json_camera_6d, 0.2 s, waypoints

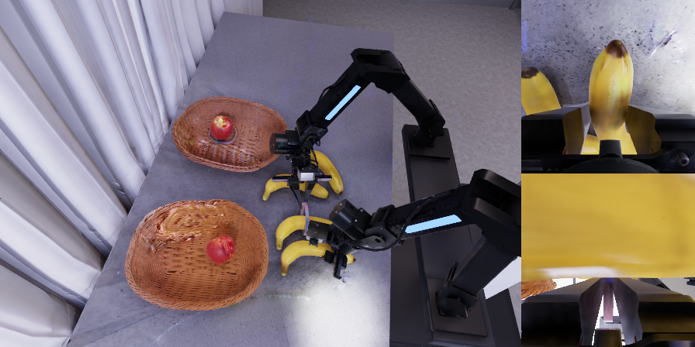R 121 90 1039, 3 99 -16, 100 -2 4, 9. L 175 209 975, -38 41 83, -28 80 -53, 36. Camera 958, 0 -56 -83
{"right": {"position": [0.121, 0.090, 1.039], "rotation": [-0.035, 0.159, 0.987, 0.999, -0.021, 0.039], "gripper": 0.009}, "left": {"position": [0.175, 0.209, 0.975], "rotation": [0.881, 0.431, 0.194, -0.276, 0.802, -0.530], "gripper": 0.036}}

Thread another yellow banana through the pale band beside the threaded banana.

{"right": {"position": [0.121, 0.090, 1.039], "rotation": [-0.035, 0.160, 0.987, 0.999, -0.021, 0.039], "gripper": 0.000}, "left": {"position": [0.173, 0.190, 0.948], "rotation": [0.879, 0.433, 0.200, -0.275, 0.802, -0.531], "gripper": 0.000}}
